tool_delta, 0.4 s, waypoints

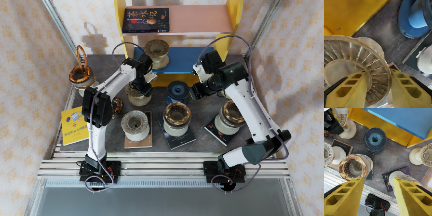R 163 667 448, -16 92 35, 90 0 43, 56. L -106 832 558, 11 99 10, 80 -2 -60, 37. Camera 949, -1 87 48, 100 1 0

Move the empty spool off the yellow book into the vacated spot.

R500501500501499499501 L499501528502496500463
